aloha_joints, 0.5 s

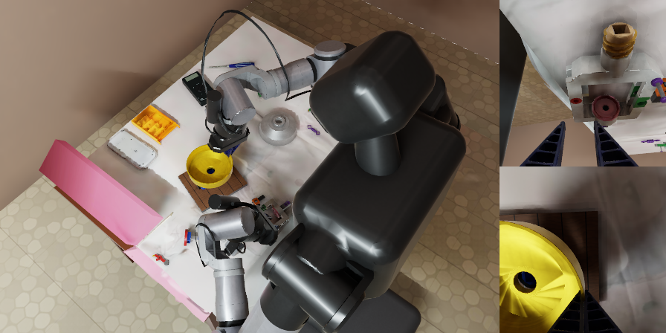R joints -72 -32 59 -85 -62 88 -7, 419 -54 108, 17 1 -98, -31 -95 -6, 3. L joints -10 32 -29 -124 57 86 -31, 188 26 55, -11 -51 -85, 96 -27 4, 29. Camera -42 415 1153, 32 -39 -86, -78 -62 -1
[-0.180, 0.559, -0.509, -2.158, 0.991, 1.502, -0.546, 0.28, -1.265, -0.561, 1.024, -1.487, -1.090, 1.528, -0.130, 0.03]

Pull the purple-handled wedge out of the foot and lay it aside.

[-0.151, 0.551, -0.485, -2.130, 1.021, 1.484, -0.554, 0.30, -1.265, -0.561, 1.024, -1.487, -1.090, 1.528, -0.130, 0.00]
